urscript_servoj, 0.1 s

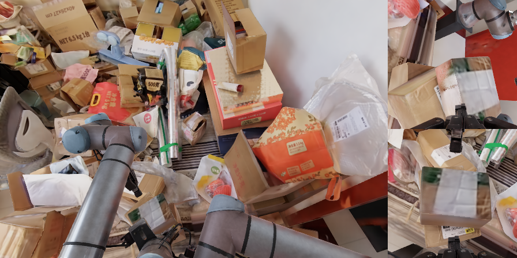R joints 146 -97 103 -108 -102 212, 206 148 420, 29 7 -96, 40 -92 5, 0. L joints 74 -77 84 -53 -116 -105, 380 215 387, -72 -24 -65, -65 -7 75, 0. Camera 138 41 1095, 56 -11 -82, -23 -97 -2
servoj([2.5512, -1.6994, 1.7899, -1.8930, -1.7746, 3.6970]) # right
rq_move(254) # right
servoj([1.2908, -1.3421, 1.4720, -0.9311, -2.0261, -1.8380]) # left
rq_move(255) # left

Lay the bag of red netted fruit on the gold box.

servoj([2.5569, -1.7108, 1.7572, -1.8490, -1.7761, 3.7025]) # right
rq_move(255) # right
servoj([1.2952, -1.3370, 1.4218, -0.8849, -2.0230, -1.8346]) # left
rq_move(254) # left
